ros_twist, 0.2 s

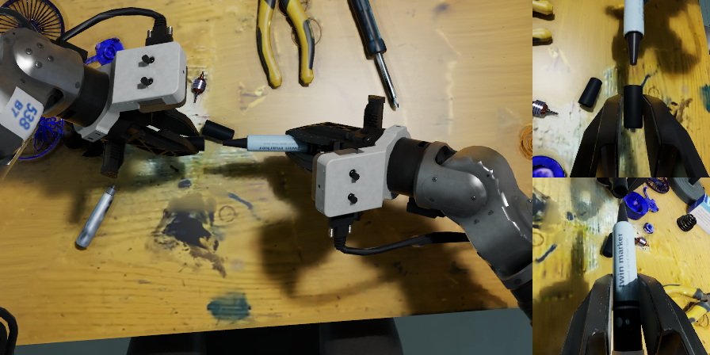R 232 -52 80, 30 80 -52, 91 -6 42, 16. L 242 51 84, -29 -69 -66, -94 6 35, 13. Camera 155 -5 721, 7 -2 -100, -7 -100 2

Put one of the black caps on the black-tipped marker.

right_twist: {linear: {x: 0.003, y: 0.016, z: -0.002}, angular: {x: 0.00, y: 0.00, z: 0.00}}
right_gripper: {position: 0.000}
left_twist: {linear: {x: -0.002, y: -0.023, z: 0.001}, angular: {x: -0.09, y: 0.01, z: 0.00}}
left_gripper: {position: 0.000}
